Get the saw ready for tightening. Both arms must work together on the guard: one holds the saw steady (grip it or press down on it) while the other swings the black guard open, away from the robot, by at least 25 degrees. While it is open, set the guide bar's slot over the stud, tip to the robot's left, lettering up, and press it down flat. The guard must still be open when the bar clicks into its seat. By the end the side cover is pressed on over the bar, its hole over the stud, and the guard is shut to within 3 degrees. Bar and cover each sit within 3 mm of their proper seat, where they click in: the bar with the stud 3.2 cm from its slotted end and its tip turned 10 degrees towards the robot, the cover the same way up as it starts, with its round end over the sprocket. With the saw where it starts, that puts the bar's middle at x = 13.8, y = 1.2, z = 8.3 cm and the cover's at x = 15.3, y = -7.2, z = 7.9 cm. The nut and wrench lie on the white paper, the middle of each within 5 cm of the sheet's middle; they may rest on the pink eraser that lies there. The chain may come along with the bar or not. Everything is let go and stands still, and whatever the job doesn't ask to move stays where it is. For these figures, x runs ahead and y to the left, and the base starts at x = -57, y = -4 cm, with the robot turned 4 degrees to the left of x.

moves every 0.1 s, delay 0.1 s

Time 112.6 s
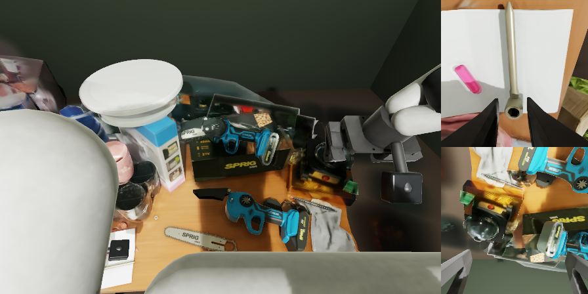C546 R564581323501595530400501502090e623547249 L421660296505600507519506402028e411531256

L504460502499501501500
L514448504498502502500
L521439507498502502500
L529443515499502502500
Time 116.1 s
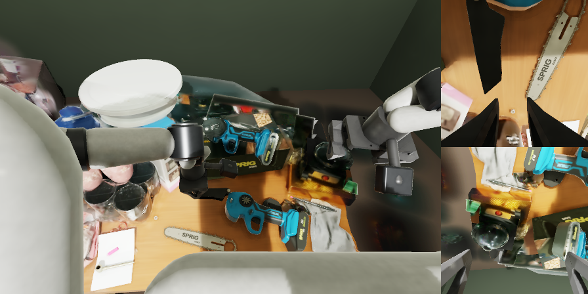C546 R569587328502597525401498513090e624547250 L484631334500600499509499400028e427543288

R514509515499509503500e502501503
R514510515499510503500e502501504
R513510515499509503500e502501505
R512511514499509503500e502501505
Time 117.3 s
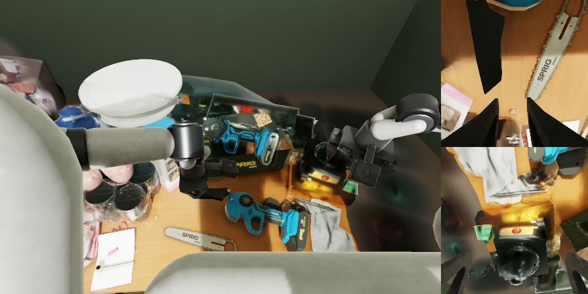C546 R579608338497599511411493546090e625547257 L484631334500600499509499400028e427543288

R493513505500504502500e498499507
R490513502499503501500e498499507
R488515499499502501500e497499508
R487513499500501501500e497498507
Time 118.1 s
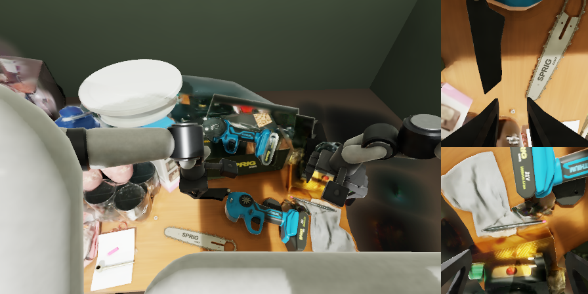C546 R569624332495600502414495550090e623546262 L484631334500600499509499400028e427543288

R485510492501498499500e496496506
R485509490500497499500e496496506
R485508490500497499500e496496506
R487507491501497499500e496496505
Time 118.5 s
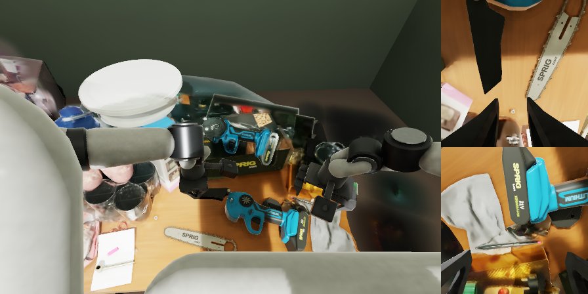C546 R562629326496600500412497547090e621544264 L484631334500600499509499400028e427543288

R488506491501497499500e496496505
R489506490501497499500e497496504
R490506490501497499500e497496504
R492504492501497499500e497496504
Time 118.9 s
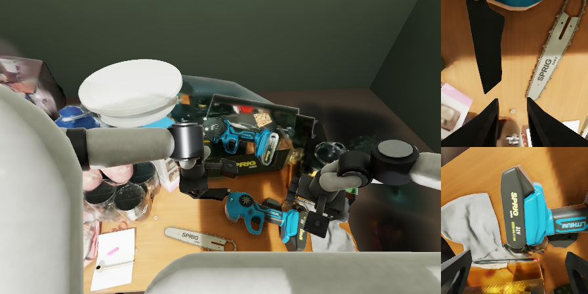C546 R558633319498600499409499542090e620543266 L484631334500600499509499400028e427543288

R493503493502497499500e497496503
R495503495502498499500e498497503
R495502495501498499500e498498502
R496501499e498499502
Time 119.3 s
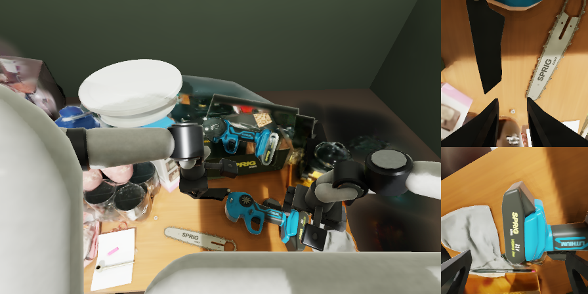C546 R555635314500600499408500539090e619541267 L484631334500600499509499400028e427543288

R498501501e499499502
Re500500501
R500500503
R500500502
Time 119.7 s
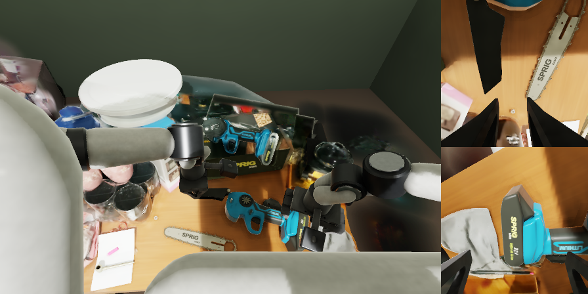C546 R555635314500600499408501538090e619541267 L484631334500600499509499400028e427543288

hold
R499500502
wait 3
R499507500500500500489 L499507500
R498515500500500500489 L497514500
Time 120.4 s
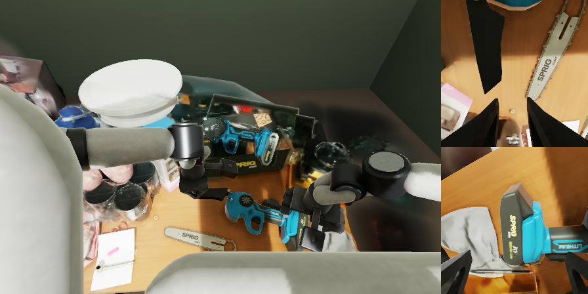C546 R554635315500600500408500538087e619542267 L484631334500600500509500400028e427543288

R497526499500500500495 L496521500
R495534497 L495524499499501500500
R496533495 L496521499
R496528496 L497517498
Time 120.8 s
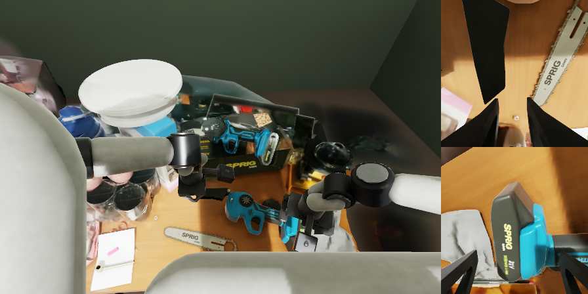C546 R554645316501600501408500538078e617548269 L482638335500600500508500400028e428547288

R498520498 L500509498
R498516498 L501504498
R499508498
R499504498
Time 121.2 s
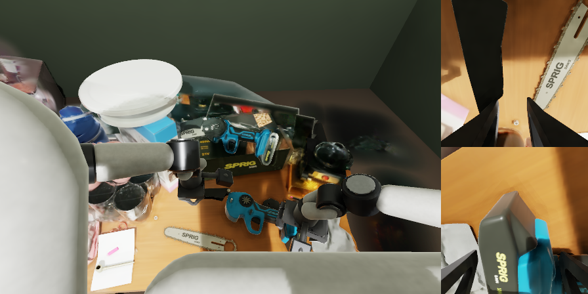C546 R553653315501600501408500538078e616554270 L481641335500600500508500400028e428548288

hold
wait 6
R500500500500501500491
R500500500500501500491
R500499500500500500482
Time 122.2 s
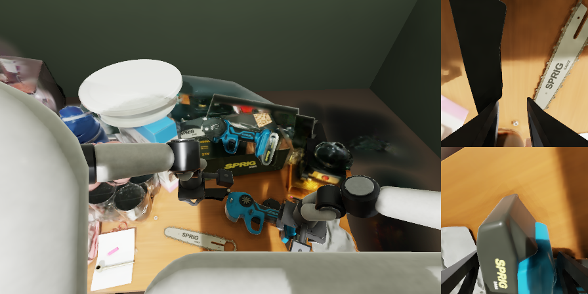C546 R553653315500600501408500538071e616554270 L482642335500600500508500400028e428549288

R500499500500500500482
R500499500500500500482
R500499500500500500482
R501500500500500500491
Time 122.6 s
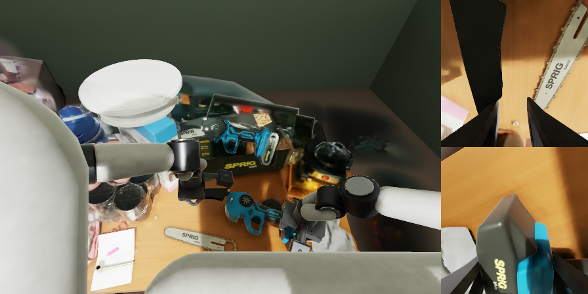C546 R553653315500600501408500538057e616554270 L481642335500600500508500400028e428549288

R501500499499500500491
R500500499500500500491
hold
L499499505
L499499511
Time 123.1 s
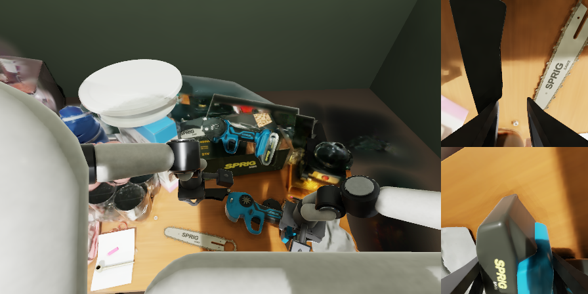C546 R553653315500600501408500538057e616554270 L481642335500600500508500400028e428548288

L499498515500504500500
L500497515500508499500
L499495518500510500500
L498497515499510500500
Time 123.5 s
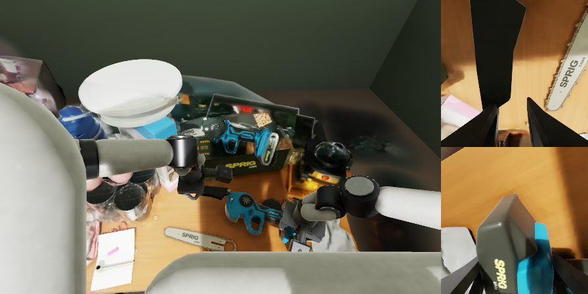C546 R553653315500600501408500538057e616554270 L481642341500600501501501400028e429548289

L501498515499511500500
L501497515500511500500
L503497514500511500500
L503498514499511500500
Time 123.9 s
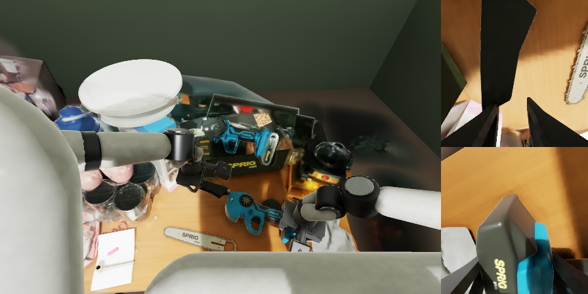C546 R553653315500600501408500538057e616554270 L481642347501600501485501401028e431546291

L503498513499510501500
L503497512500508501500
L499491500500505501500
L494487487
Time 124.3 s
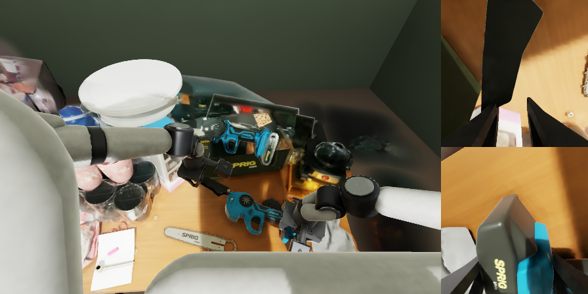C546 R553653315500600501408500538057e616554270 L482642351500600501473501404028e433545293

L477489472502503509500
L457495464505503518500
L450496461508504521500
L451494463509505521500
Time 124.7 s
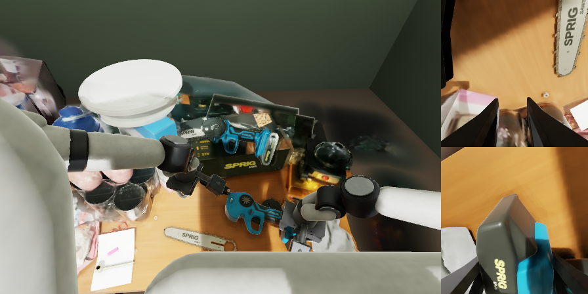C546 R553653315500600501408500538057e616554270 L472641338483598505467499406028e429539289

L461500478507503515500
L473509490505502509500
L484514501503501504500
L489516502
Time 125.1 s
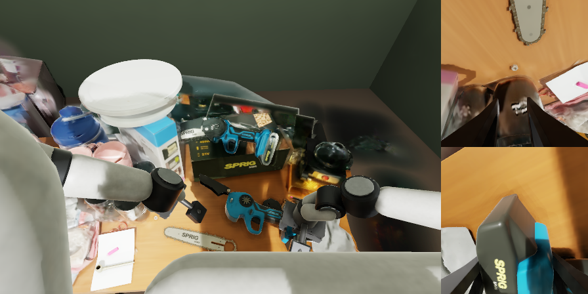C546 R553653315500600501408500538057e616554270 L457643330465593514462500407028e427535286

L497511499
L501504499
L502500502
L501499502
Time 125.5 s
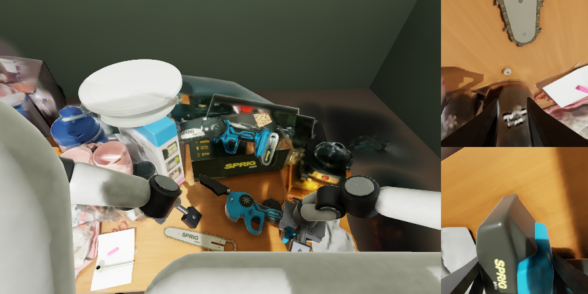C546 R553653315500600501408500538057e616554270 L454647328464592513463498407028e427538286

L501498502
L501498502
L501499502
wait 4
L496509502501498501500
L493517505501497502500
L489528506501496503500
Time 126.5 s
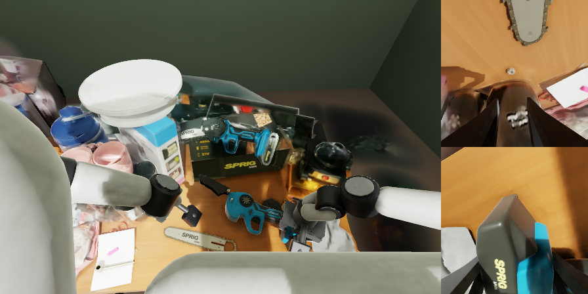C546 R553653315500600501408500538057e616554270 L454648330463592514464499407028e428540286

L488533507501495504500
L490527504500497503500
L495519501
L496514502
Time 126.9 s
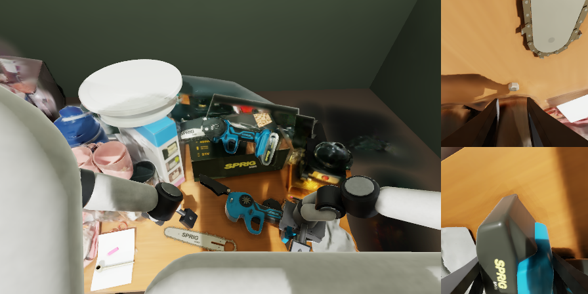C546 R553653315500600501408500538057e616554270 L449659333458590513468499405028e431548288

L495512502
L498508499
L500504498
L501500501
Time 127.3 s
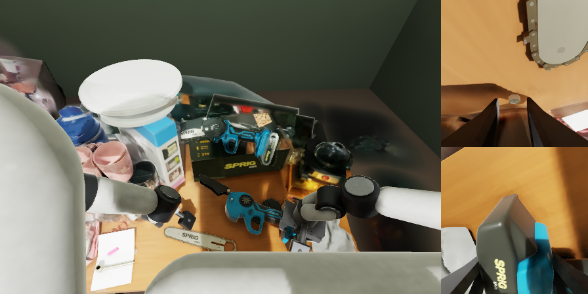C546 R553653315500600501408500538057e616554270 L447662333458590513468498405028e431551288

hold
L502500500501499500491
L504501499501499500491
L504501499500500500485
L503501499500500500487
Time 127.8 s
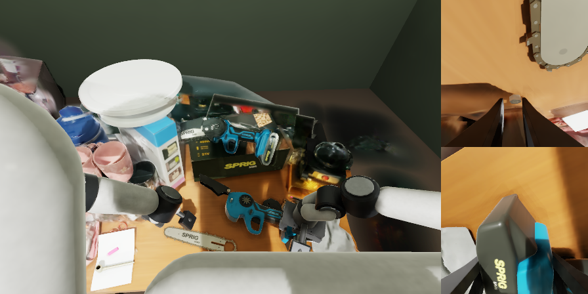C546 R553653315500600501408500538057e616554270 L448662333458590513469499405015e431551289

L505492497500500500491
L507483496500500500492
L501476488500505500495
L488475476499508501495
